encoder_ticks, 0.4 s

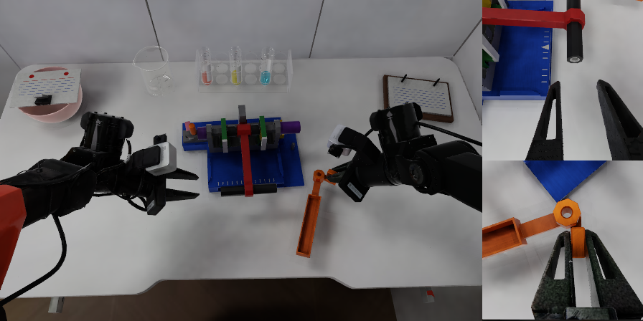R joints 14 106 -64 19 23 -36, 352 -174 75, 31 45 -84, 83 -56 1, 10. L joints -16 106 -60 9 -55 51, 308 104 125, 7 -87 -48, -100 -8 0, 28. Camera 68 17 696, 46 -1 -89, -1 -100 0
2208,3252,1317,2263,2310,1636,10,1871,3257,1367,2145,1423,2628,28

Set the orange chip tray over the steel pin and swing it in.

2192,3398,1047,2430,2388,1498,0,1871,3257,1367,2145,1423,2628,27
